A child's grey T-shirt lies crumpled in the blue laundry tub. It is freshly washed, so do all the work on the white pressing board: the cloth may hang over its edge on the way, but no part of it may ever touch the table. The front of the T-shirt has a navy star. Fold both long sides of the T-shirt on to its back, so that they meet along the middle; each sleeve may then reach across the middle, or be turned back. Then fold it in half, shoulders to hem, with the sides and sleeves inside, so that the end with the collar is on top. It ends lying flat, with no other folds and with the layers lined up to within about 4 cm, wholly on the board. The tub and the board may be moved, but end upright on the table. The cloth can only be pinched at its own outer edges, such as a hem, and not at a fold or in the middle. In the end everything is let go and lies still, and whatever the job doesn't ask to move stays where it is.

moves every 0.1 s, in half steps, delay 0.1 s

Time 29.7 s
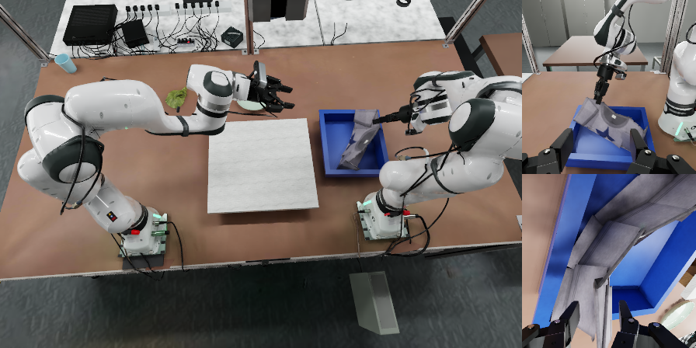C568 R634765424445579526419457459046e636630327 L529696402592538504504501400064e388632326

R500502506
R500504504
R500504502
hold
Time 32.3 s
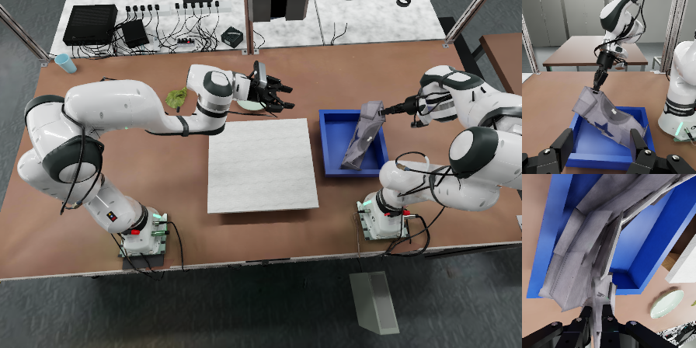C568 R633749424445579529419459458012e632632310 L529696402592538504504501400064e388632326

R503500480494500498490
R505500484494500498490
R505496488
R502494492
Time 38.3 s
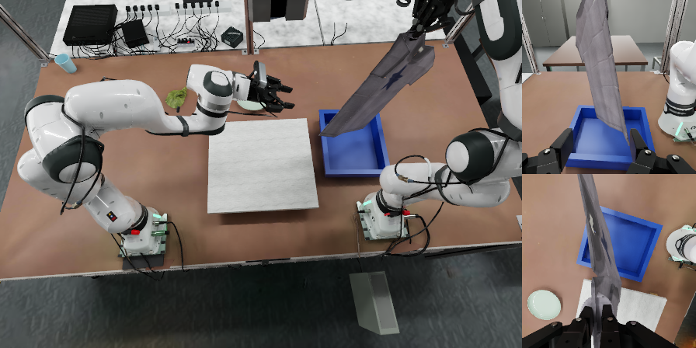C568 R610643415490599499534502406012e631631315 L529696402592538504504501400064e388632326

R488478537498438496490
R488480537498438498490
R488484537500436498490
R486488535500436498490
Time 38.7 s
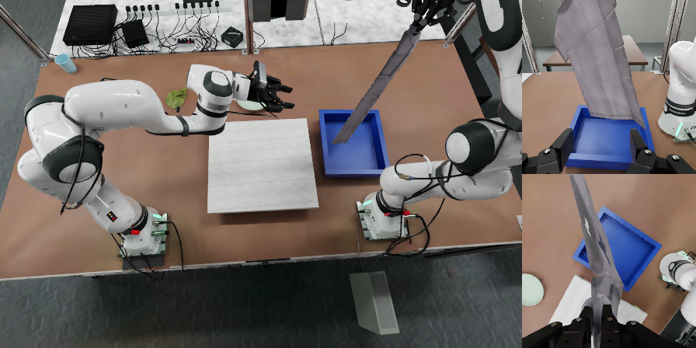C568 R610639416494600498559502419013e632630321 L529696402592538504504501400064e388632326

R486492535500436498490
R484494535500436498490
R486496535500436498490
R484496535500436498490
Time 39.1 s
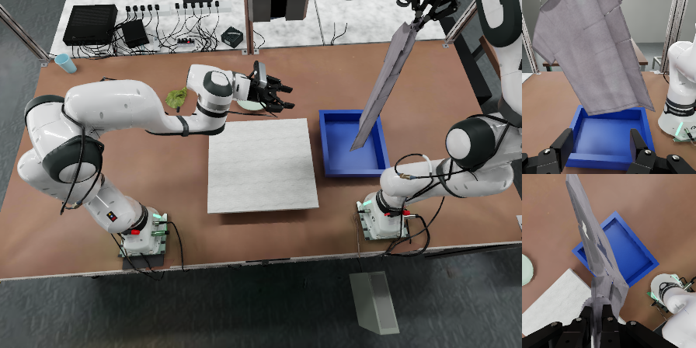C568 R611637417497600499582502442013e633630324 L529696402592538504504501400064e388632326

R484498533500438498490
R484498533500438498490
R484498533500436496490
R484500533500436496490
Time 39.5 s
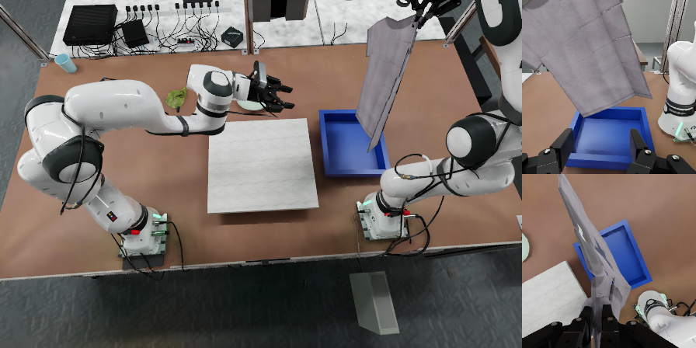C568 R611636418499600501594501467013e633630325 L529696402592538504504501400064e388632326

R484502533498452498490
R482504531496470500490
R482506531496482502490
R484506529496486502490
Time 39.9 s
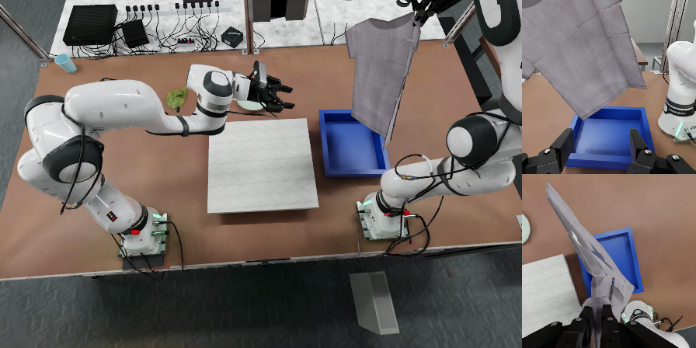C568 R611635418501600502598500482013e633630326 L529696402592538504504501400064e388632326

R484506529496488502490
R482506529496488502490
R484508527496490500490
R489508521496494500490
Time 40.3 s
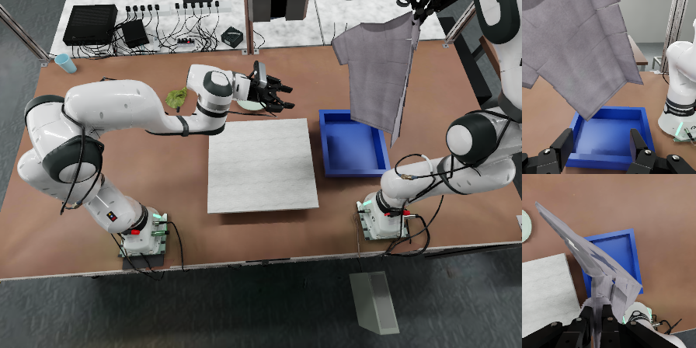C568 R610636420500600502599500486013e633629328 L529696402592538504504501400064e388632326

R493504512
hold
R502496496
R502496492
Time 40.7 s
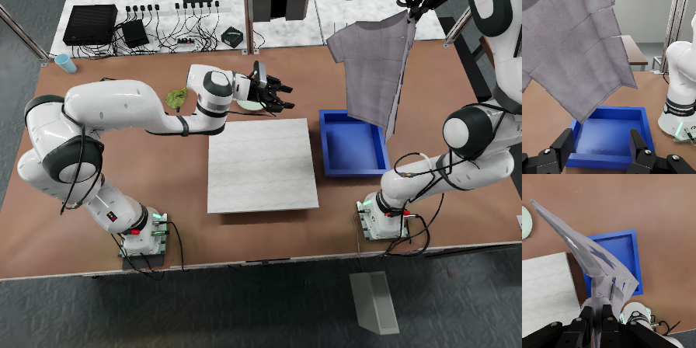C568 R609637423500600500599500487013e632629332 L529696402592538504504501400064e388632326

R502498492
R502502494
R502504494
R502504494
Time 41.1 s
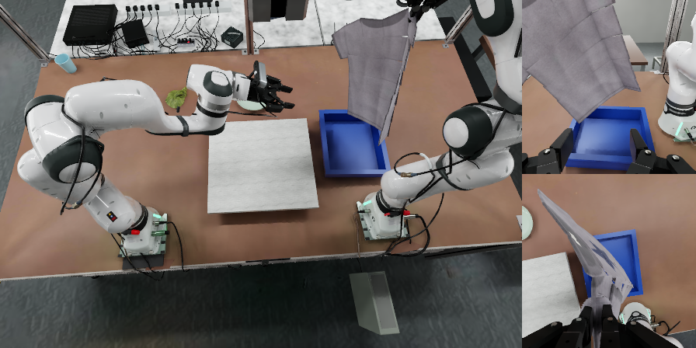C568 R609636423500600500599500487013e632629332 L529696402592538504504501400064e388632326

R502504494
R500504494
R500504494
R500504496
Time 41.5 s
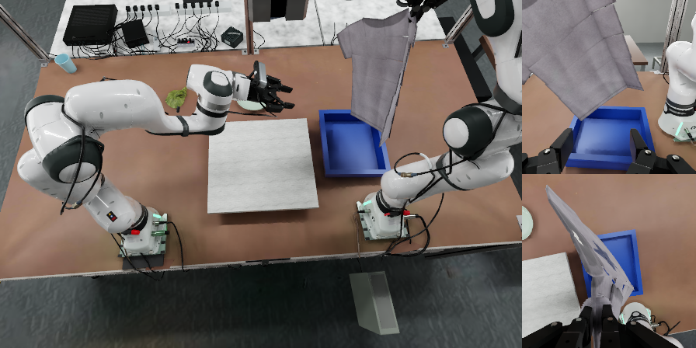C568 R609636422500600501599500487013e632629332 L529696402592538504504501400064e388632326

R500504496
R500504500
hold
hold
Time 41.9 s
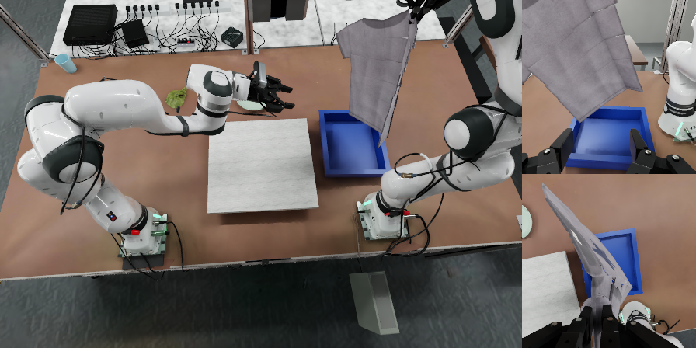C568 R609636421500600500599500487013e632629331 L529696402592538504504501400064e388632326

R500500504
R500498506
R500498504
hold
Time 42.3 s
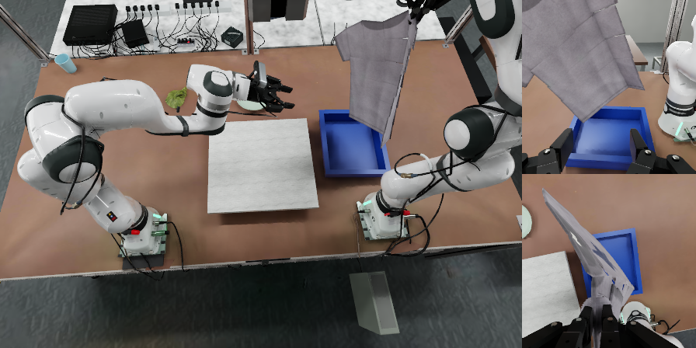C568 R609636421500600500599500487013e633629330 L529696402592538504504501400064e388632326

hold
hold
hold
hold
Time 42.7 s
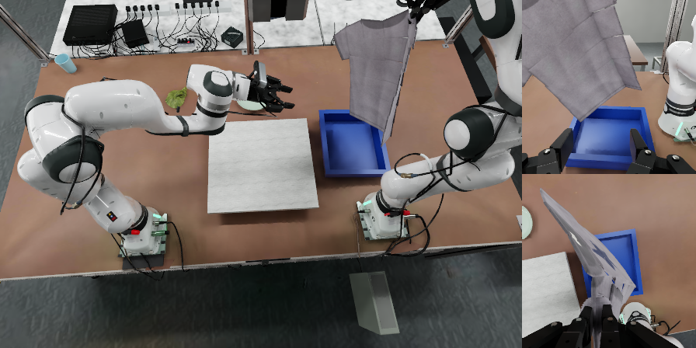C568 R609636422500600501599500487013e633629330 L529696402592538504504501400064e388632326

hold
hold
hold
hold
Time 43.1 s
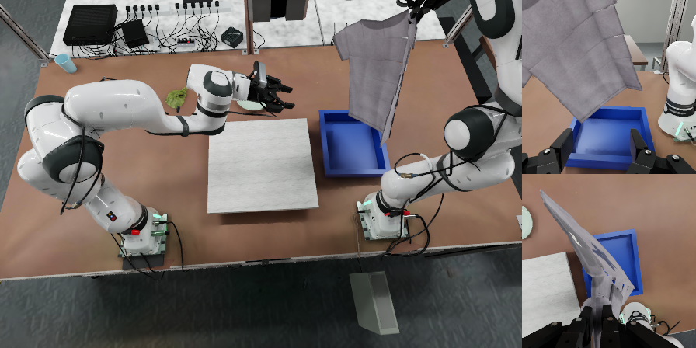C568 R609636422500600501599500487013e633629330 L529696402592538504504501400064e388632326

hold
hold
hold
hold
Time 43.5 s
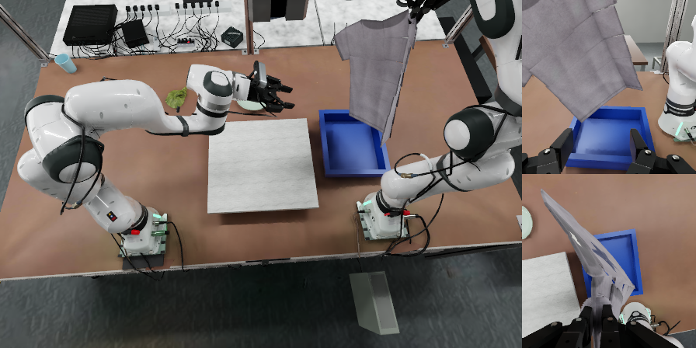C568 R609636422500600501599500487013e633629330 L529696402592538504504501400064e388632326

hold
hold
hold
hold
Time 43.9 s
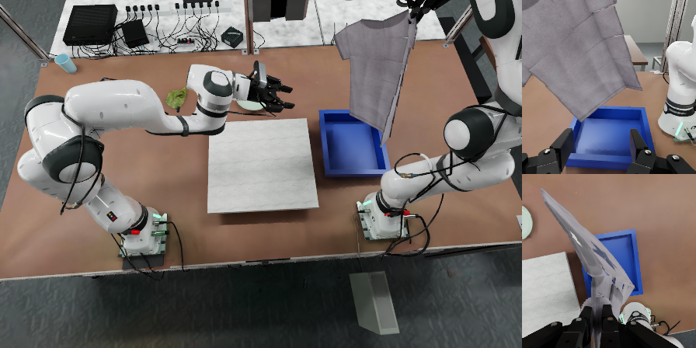C568 R609636422500600501599500487013e633629330 L529696402592538504504501400064e388632326

hold
hold
hold
hold
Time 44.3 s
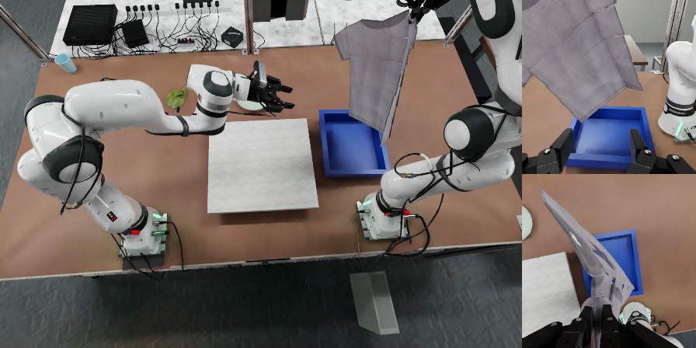C568 R609636422500600501599500487013e633629330 L529696402592538504504501400064e388632326

hold
hold
hold
hold
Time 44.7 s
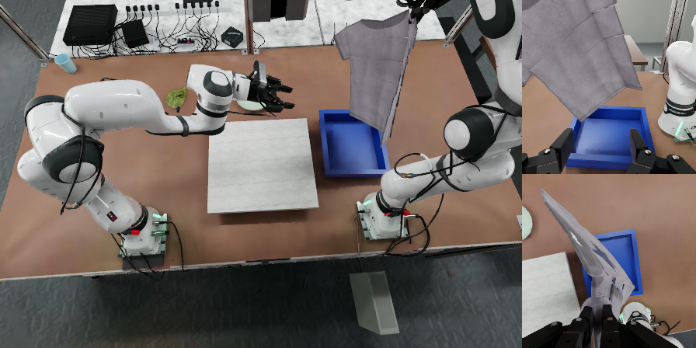C568 R609636422500600501599500487013e633629330 L529696402592538504504501400064e388632326

hold
hold
hold
hold
hold
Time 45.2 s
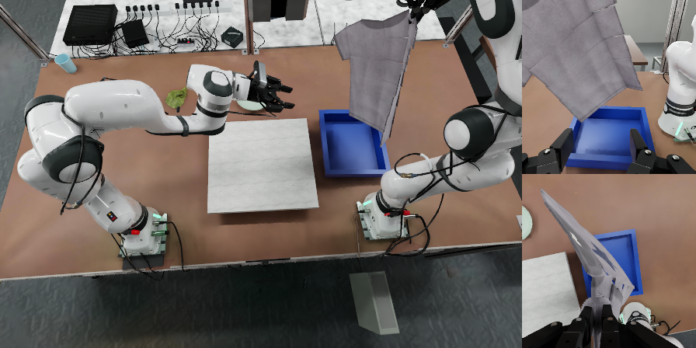C568 R609636422500600501599500487013e633629330 L529696402592538504504501400064e388632326

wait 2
R498500496494484500490
R500498492490468497490
R501498488486454497490
R499496488484448497490
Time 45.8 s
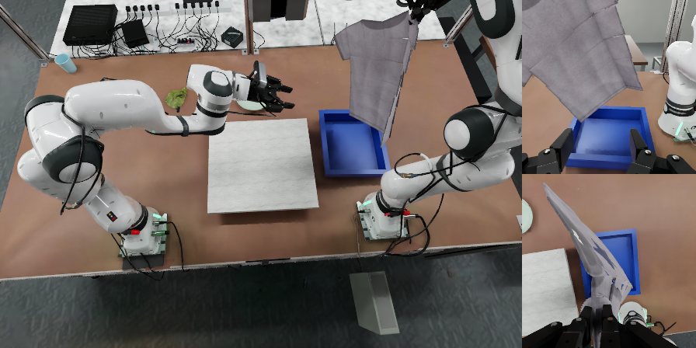C568 R610636420501600499600499495013e632629331 L529696402592538504504501400064e388632326

R498494494482444495490
R496494498482444495490
R496494500482444495490
R494494500482444495490
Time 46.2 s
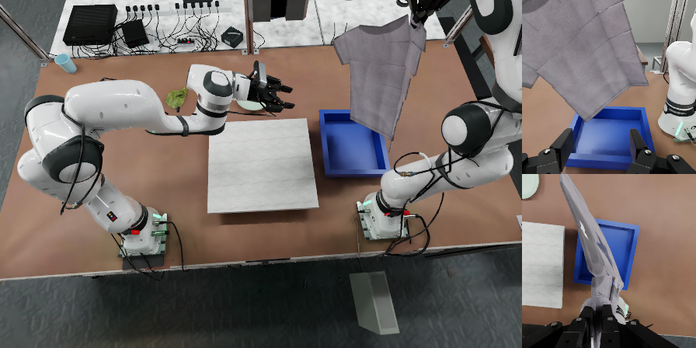C568 R611636417503600493598499521012e632630334 L529696402592538504504501400064e388632326

R494494498482442495490
R494494496482442495490
R494494494481444491490
R494494492481446487490
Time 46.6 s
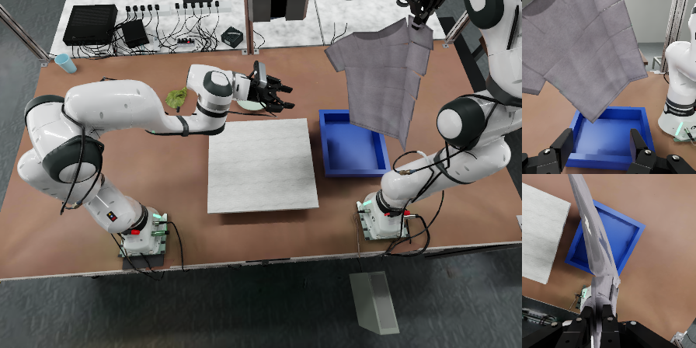C568 R612636415509599486586500551012e630630340 L529696402592538504504501400064e388632326

R493494490479448483490
R491494487479448481490
R491496485477448479490
R493496486477448479490
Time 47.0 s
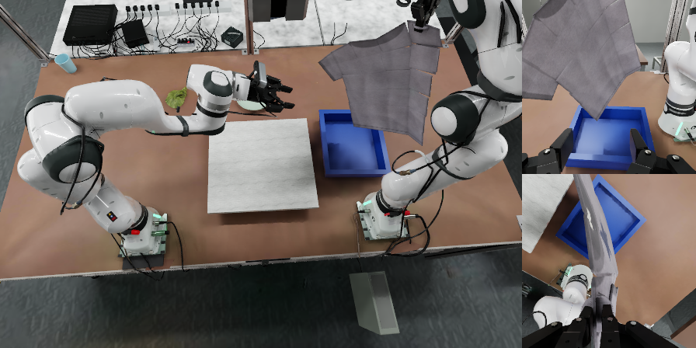C568 R612635412523596481570497571012e627631344 L529696402592538504504501400064e388632326

R493496486477450479490
R493496484477450479490
R493496482477452475490
R495498480480456473490
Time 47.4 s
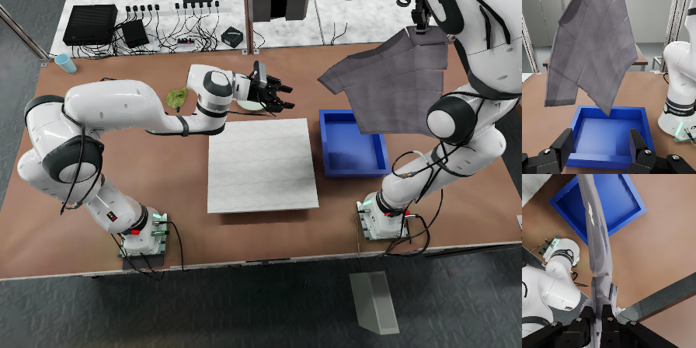C568 R613634410537591480553497585012e624631345 L529696402592538504504501400064e388632326

R495502486483468477490
R497504484485470477490
R503504482486470473490
R505502480485472475490
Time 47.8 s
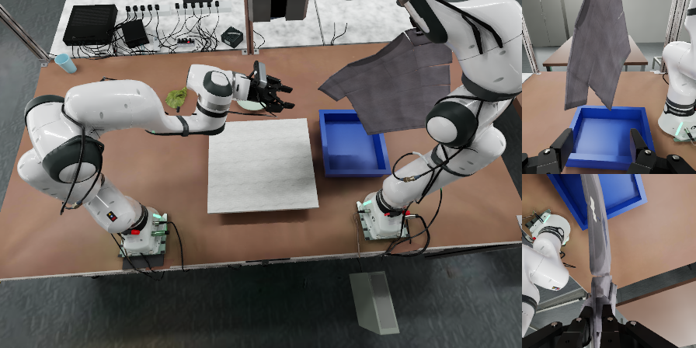C568 R612633409552584483535497594012e622631343 L529696402592538504504501400064e388632326

R506502474486470473490
R508500470486468471490
R510500473487472475490
R507500476491480481490
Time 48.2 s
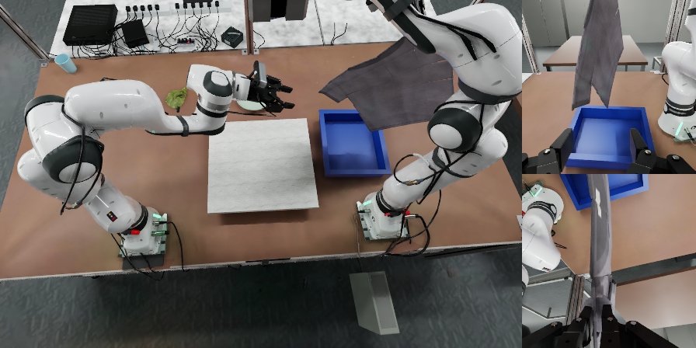C568 R612633407562577486524499597012e622631341 L529696402592538504504501400064e388632326

R509502485495488490490
R508502492496492494490
R508502498498494496490
R506502500498494496490
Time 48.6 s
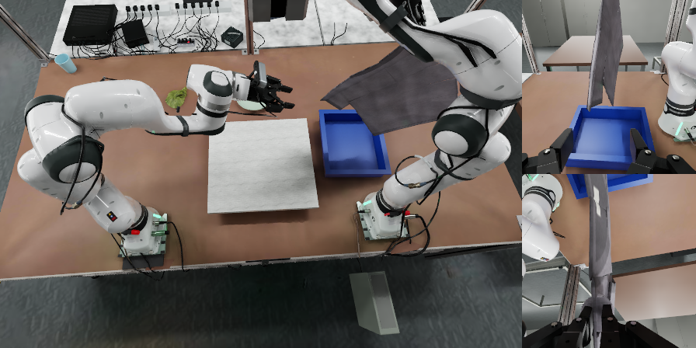C568 R612633404566574487519500598012e623631338 L529696402592538504504501400064e388632326

R504502500
hold
hold
hold
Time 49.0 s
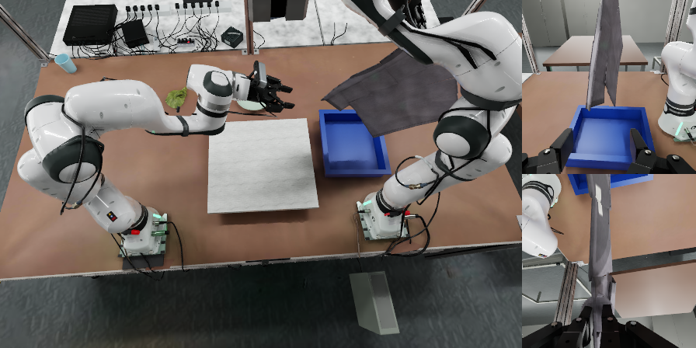C568 R612633404568572489517500599012e623630337 L529696402592538504504501400064e388632326

hold
hold
hold
hold
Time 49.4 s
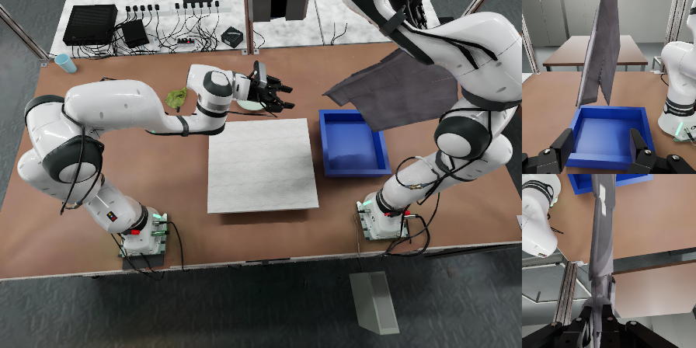C568 R613633404568572489516500599012e624630337 L529696402592538504504501400064e388632326

hold
hold
hold
hold
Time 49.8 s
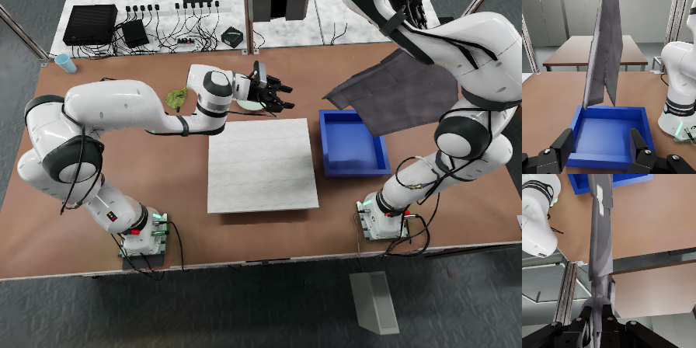C568 R613633404568572489516500599012e624630337 L529696402592538504504501400064e388632326

hold
hold
hold
hold
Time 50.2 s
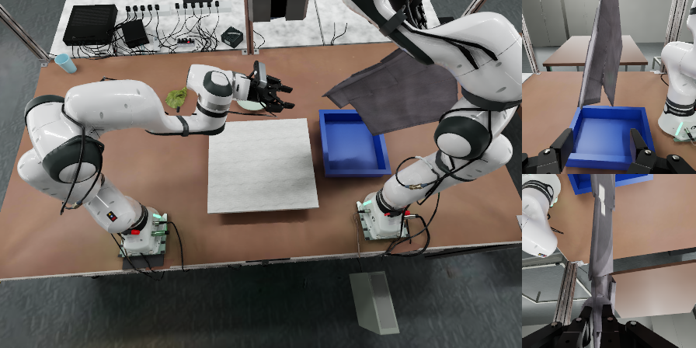C568 R613633404568572489516500599012e624630337 L529696402592538504504501400064e388632326

hold
hold
hold
hold
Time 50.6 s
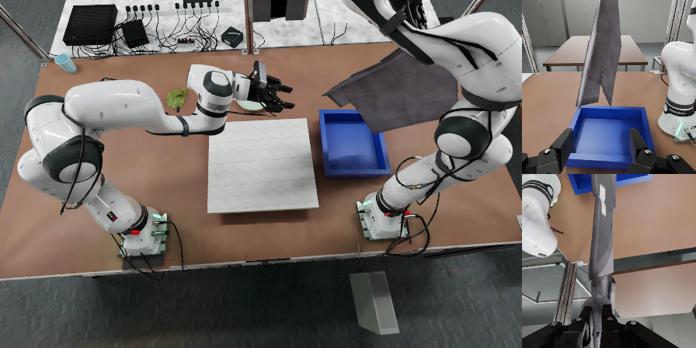C568 R613633404568572489516500599012e624630337 L529696402592538504504501400064e388632326

hold
hold
hold
hold
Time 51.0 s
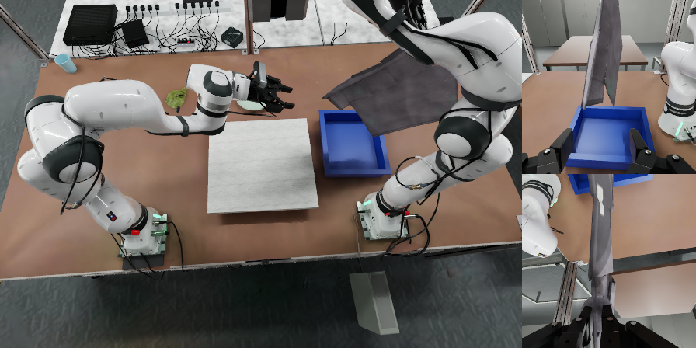C568 R613633404568572489516500599012e624630337 L529696402592538504504501400064e388632326

hold
hold
hold
hold
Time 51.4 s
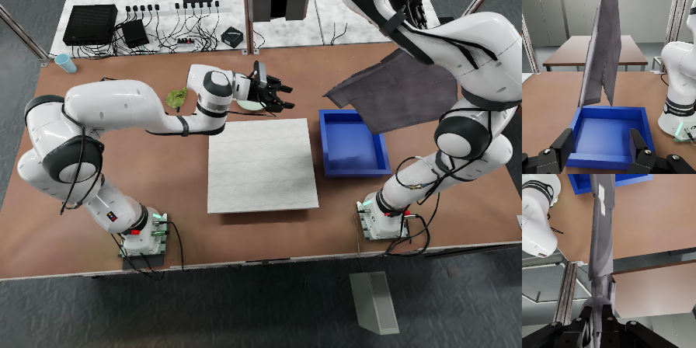C568 R613633404568572489516500599012e624630337 L529696402592538504504501400064e388632326

hold
hold
hold
hold
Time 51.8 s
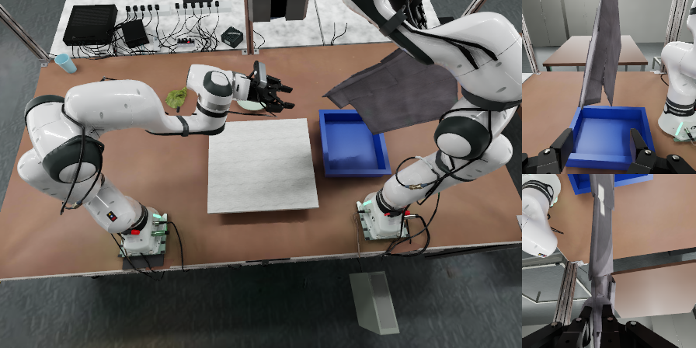C568 R613633404568572489516500599012e624630337 L529696402592538504504501400064e388632326

hold
hold
hold
hold
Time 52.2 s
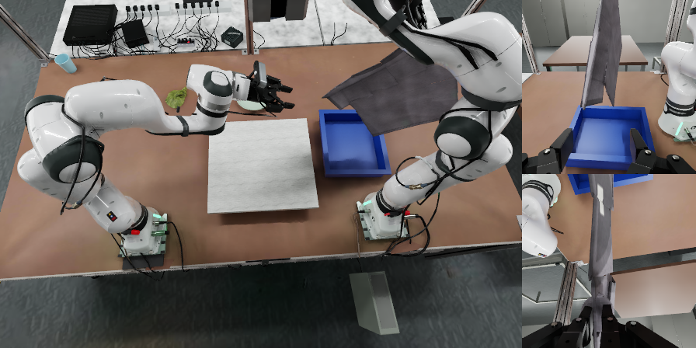C568 R613633404568572489516500599012e624630337 L529696402592538504504501400064e388632326

hold
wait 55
L525506516506504496500
L550514531512508495500
L571518546519512491500
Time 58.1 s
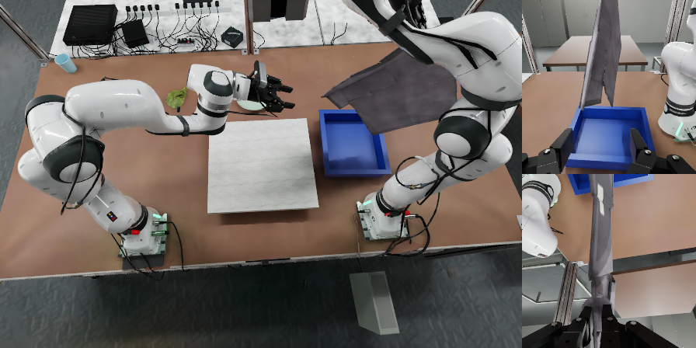C568 R613633405568573489517500599012e623630337 L531696403593538504504502400064e390633329

L587524553523516487500
L595524556523516485500
L597522556525516483500
L599518546519512485500
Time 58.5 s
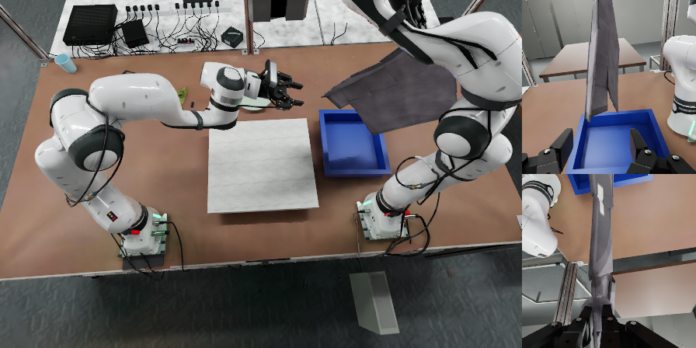C568 R613633405568573489517500599012e623630337 L541700409594535501497512401064e398637336

L596514534513508489500
L583508521507504490500
L574506510506502494500
L562506504506502496500
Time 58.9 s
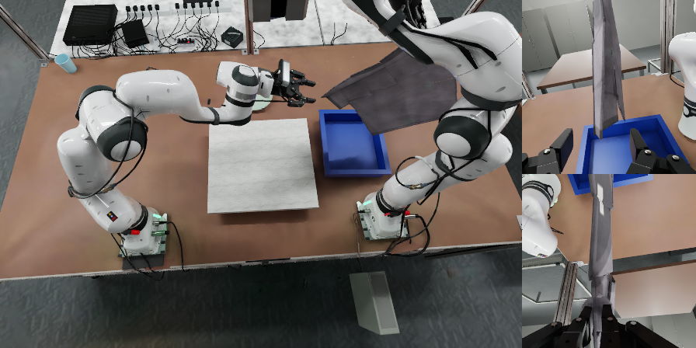C568 R613633405568573489517500599012e623630337 L553704414595530499494516401064e407644345

L554506501506500498500
L544508501506500498500
L536508500506500500500
L530506500
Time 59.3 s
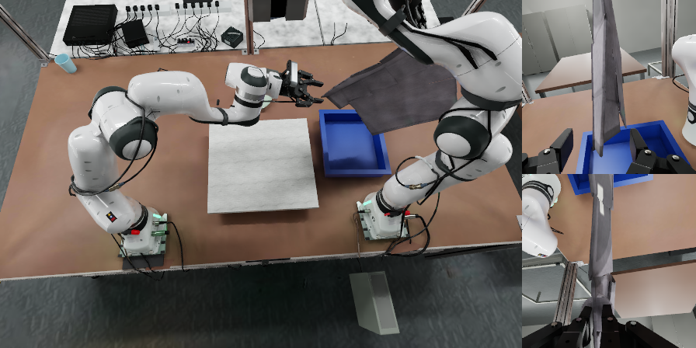C568 R613633405568573489517500599012e623630337 L560705414596529498494516401064e411648347

L528506500506500500500
L526506498
L526506498
L526508498
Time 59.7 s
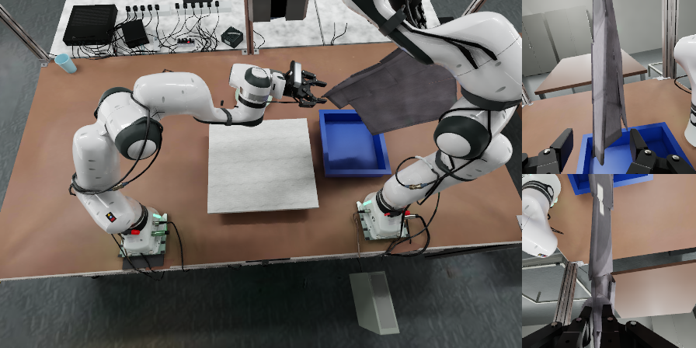C568 R613633405568573489517500599012e623630337 L563705415596528498494516402064e414650348

L520506497506500502488
L516504497506500502488
L510502497504500502489
L508502496
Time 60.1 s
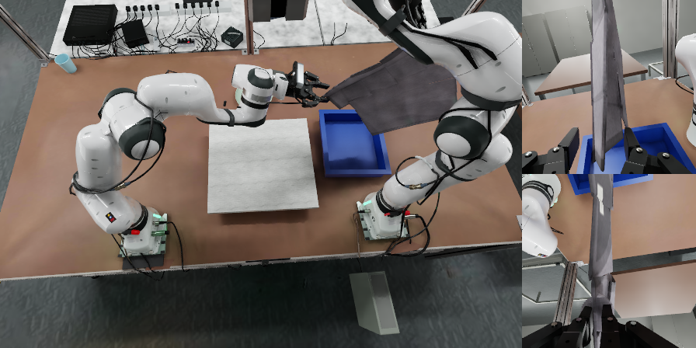C568 R613633405568573489517500599012e623630337 L565706415596528499494517402052e415652349

L506502496
L506502494
L506502496
L504502496
